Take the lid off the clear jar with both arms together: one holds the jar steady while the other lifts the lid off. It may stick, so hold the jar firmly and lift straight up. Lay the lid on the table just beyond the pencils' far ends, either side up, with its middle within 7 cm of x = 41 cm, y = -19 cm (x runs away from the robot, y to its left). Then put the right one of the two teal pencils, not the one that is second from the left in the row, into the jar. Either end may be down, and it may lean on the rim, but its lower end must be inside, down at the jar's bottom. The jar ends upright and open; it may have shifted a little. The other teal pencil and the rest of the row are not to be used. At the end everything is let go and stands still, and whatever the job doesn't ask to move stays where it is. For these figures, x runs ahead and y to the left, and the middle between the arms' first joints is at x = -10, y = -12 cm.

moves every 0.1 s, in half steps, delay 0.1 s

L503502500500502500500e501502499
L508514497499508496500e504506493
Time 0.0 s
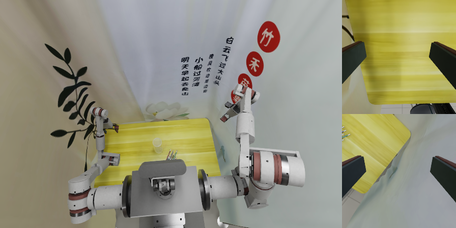C559 R578714376495595530572483568079e549607277 L384785380502600502600498507079e383773326

L520524497499518493500e507512487
L530534496499526490500e511518480
L541542493500534486500e517524474
L551548491501538482500e520528469
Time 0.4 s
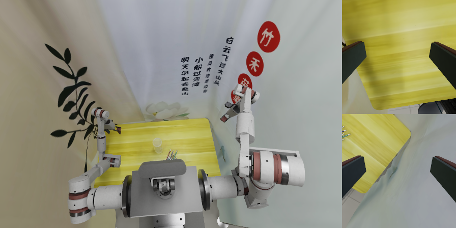C559 R578714376495595530572483568079e549607277 L390789380508600502599492489079e385776324

L559552488503542480500e521530465
L566554484504546479500e524532459
L572556481507548476500e527532456
L578554478510550473500e529532450
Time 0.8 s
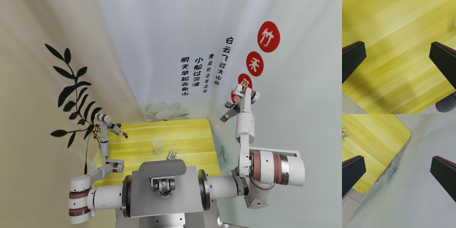C559 R578714376495595530572483568079e549607277 L404799379524597501587479455079e390782316

L582552474514550472500e529532447
L582548471515546470500e529530445
L580542470518544470500e529528445
L580536470521542470500e531526443
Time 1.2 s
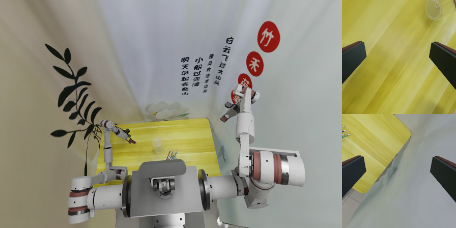C559 R578714376495595530572483568079e549607277 L422809374545589500557471423079e396788305

L578532467521538470500e532522445
L573526468522534472500e529520445
L568522471524530473500e527516447
L561516473522526474500e525514452
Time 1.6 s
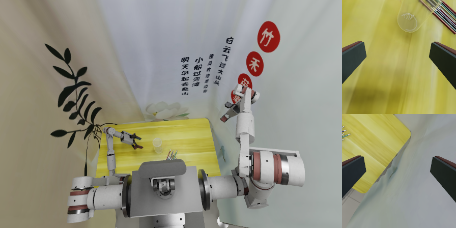C559 R578714376495595530572483568079e549607277 L440814368564577500525479406079e403793294

L552512476521520479500e524510456
L545510480520516480500e521508459
L537508480517514483500e518506465
L527506484514510489500e514504472
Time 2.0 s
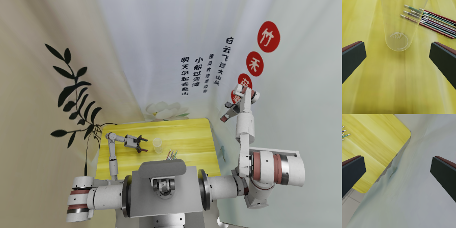C559 R578714376495595530572483568079e549607277 L451815364576565502508494400079e407795285

L520506489510506490500e510504479
L510506493506504494500e506502486
L501506496e501500496
L500506497
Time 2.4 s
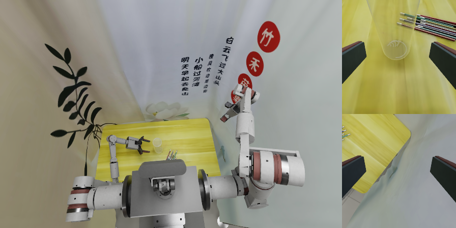C559 R578714376495595530572483568079e549607277 L455815363580560503503501400079e409796281

L499506499
L497504497
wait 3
R496504504e500500503
R489516514501498499500e499500513
R476532527501494496500e496502527
R461548537501490496500e496502541
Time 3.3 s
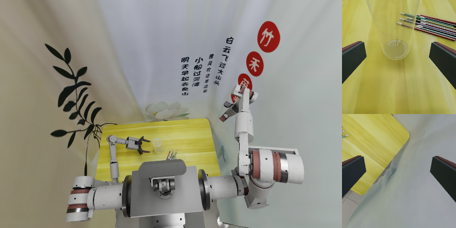C559 R576716379495595531571481568079e549607279 L455815363580560503503501400079e410796281

R447564546503488497500e495504554
R430578549503488497500e493508564
R414592547503486500500e491512572
R400604542503484503500e491516581
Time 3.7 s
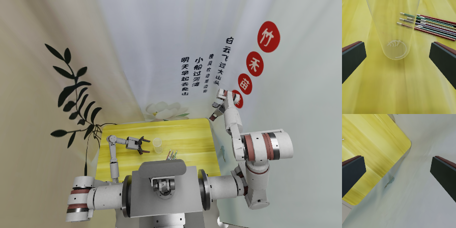C559 R563731389495594533564478573079e548609291 L455815363580560503503501400079e410796281

R388612530503486503500e492520585
R373616518503486506500e492526588
R361616504503486511500e492532591
R356614487503488514500e492540593
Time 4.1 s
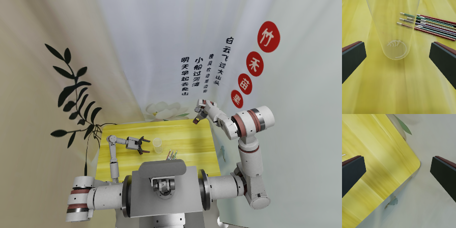C559 R538754396487592537557477579079e546614309 L455815363580560503503501400079e410796281

R354608471502492516500e492546591
R354598457500496517500e494552589
R360586446500498520500e495556585
R365572437499500521500e499558583
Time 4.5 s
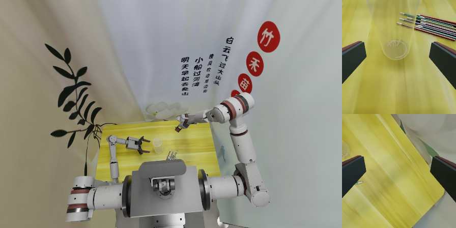C559 R506775392474588540557480580079e544624328 L455815363580560503503501400079e410796281

R379556434497506520500e499560575
R391542434496510518500e498562568
R406532436494510517500e499562561
R420522441493510516500e500558554
